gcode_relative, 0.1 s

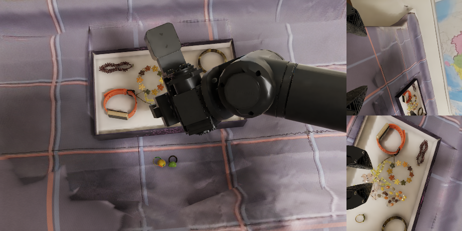R 479 10 40, 36 13 -92, 34 -94 0, 26. L 266 445 207, 75 -29 -59, -36 -93 0, 92. Camera 167 26 859, 33 -3 -94, -8 -100 0

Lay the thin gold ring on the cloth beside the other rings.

T1 G91 G1 X0.1 Y0.2 Z1.6 A0.0 B0.0 C0.0 S26.7
